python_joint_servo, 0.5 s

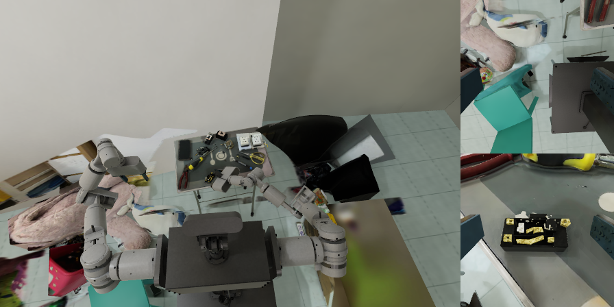R joints -53 88 41 -70 38 44 -13, 530 38 44, 48 62 -62, 80 -60 1, 94. L joints -151 -67 127 -107 -69 131 -61, 424 396 276, 4 -4 -100, -3 -100 4, 94. Camera -153 -42 1338, 54 -3 -84, -7 -100 -1
right.servo_j([-0.918, 1.532, 0.722, -1.229, 0.669, 0.765, -0.230])
right.gripper.move(0.094)
left.servo_j([-2.640, -1.164, 2.212, -1.873, -1.203, 2.285, -1.064])
left.gripper.move(0.094)

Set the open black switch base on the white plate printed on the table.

right.servo_j([-0.925, 1.567, 0.719, -1.114, 0.703, 0.681, -0.305])
left.servo_j([-2.642, -1.160, 2.209, -1.872, -1.205, 2.287, -1.058])
